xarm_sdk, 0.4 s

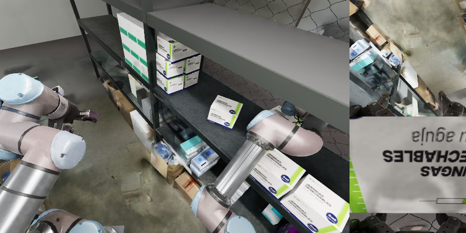R 695 -894 135, 21 -41 -89, 89 46 0, 88. L 371 333 424, 49 -1 -87, -1 100 -2, 87. Camera -96 -9 931, 70 -5 -72, -3 -100 3
right.set_servo_cartesian([695.3, -893.6, 134.9, 179.9, 27.4, 117.3])
right.set_gripper_position(850)
left.set_servo_cartesian([370.9, 332.9, 424.4, -178.8, 29.0, -178.8])
left.set_gripper_position(846)

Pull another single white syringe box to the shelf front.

right.set_servo_cartesian([679.7, -869.3, 140.2, 180.4, 27.9, 117.1])
